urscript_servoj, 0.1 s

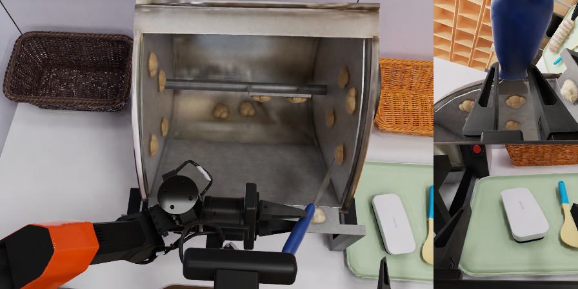R joints -1 0 -1 2 0 2, 128 -334 106, 100 -2 -6, -2 -100 -3, 94. L joints -61 97 -50 -52 -30 68, 154 -94 274, 0 -100 5, -38 -5 -93, 27. Camera -13 20 874, 43 3 -90, 7 -100 0
servoj([-0.0118, -0.0086, -0.0109, 0.0408, -0.0039, 0.0278]) # right
rq_move(0) # right
servoj([-1.0640, 1.6856, -0.8781, -0.9000, -0.5154, 1.1902]) # left
rq_move(183) # left

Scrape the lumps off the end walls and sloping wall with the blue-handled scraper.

servoj([-1.0626, 1.6927, -0.8806, -0.8956, -0.5173, 1.1901]) # left
rq_move(255) # left
